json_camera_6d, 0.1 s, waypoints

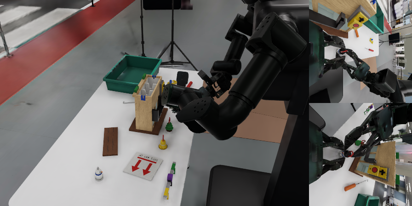R 139 55 1435, -77 63 7, -34 -50 79, 31. L 139 20 1407, 19 14 97, 97 13 -21, 31. Camera 837, 0 -84 -54
{"right": {"position": [0.139, 0.055, 1.435], "rotation": [-0.537, -0.588, -0.605, -0.342, -0.504, 0.793], "gripper": 0.031}, "left": {"position": [0.139, 0.020, 1.407], "rotation": [0.156, -0.981, 0.115, 0.970, 0.130, -0.208], "gripper": 0.031}}

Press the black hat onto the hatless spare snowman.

{"right": {"position": [0.139, 0.054, 1.435], "rotation": [-0.537, -0.589, -0.604, -0.341, -0.503, 0.794], "gripper": 0.023}, "left": {"position": [0.139, 0.019, 1.406], "rotation": [0.158, -0.981, 0.113, 0.969, 0.133, -0.209], "gripper": 0.009}}
